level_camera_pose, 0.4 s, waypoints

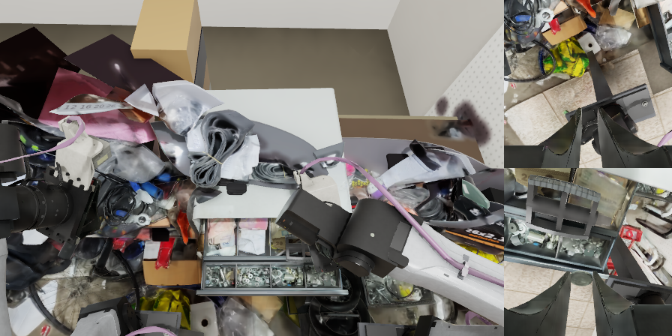R 142 627 148, -1 94 35, 96 -9 26, 20. L -268 530 181, 22 88 42, 91 -3 -42, 14. Camera 1953, 1 88 47, 100 -1 0
R536657287499594535596491526020 L433633295522588542591497458014

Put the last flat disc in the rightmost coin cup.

R537676282505590544600494502013 L433633295522588542591497458013
